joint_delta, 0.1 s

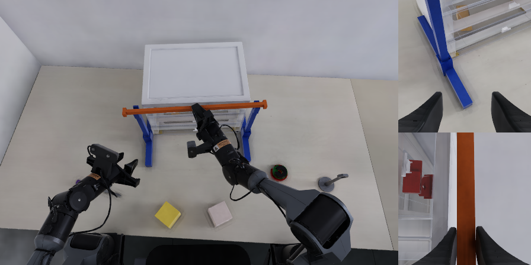R joints 37 101 -52 16 -45 -101, 392 22 260, 84 54 -3, 2 2 100, 16. L joints -8 49 -25 -34 27 43, 242 222 198, 69 -31 -65, -39 -92 2, 43. Camera 10 -6 937, 41 2 -91, 5 -100 0

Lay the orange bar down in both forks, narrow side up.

R489510488483487513484 L495485514576468409501
